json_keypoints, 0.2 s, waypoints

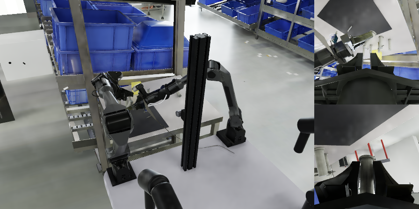R 292 155 79, 46 70 -54, -70 66 27, 19. L 234 206 187, 47 -46 -75, 61 79 -10, 15. Camera -811 448 870, 77 -31 -56, -38 -93 0
{"right": {"points": [236.1, 70.7, 143.7, 305.2, 142.1, 73.6, 277.9, 168.1, 84.1]}, "left": {"points": [177.2, 261.9, 277.5, 244.6, 220.2, 185.6, 223.3, 192.6, 189.2]}}

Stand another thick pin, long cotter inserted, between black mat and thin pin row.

{"right": {"points": [270.0, 79.2, 154.0, 328.5, 136.7, 65.8, 315.8, 151.7, 69.4]}, "left": {"points": [168.6, 277.0, 269.1, 240.9, 246.6, 176.5, 220.0, 217.3, 176.8]}}
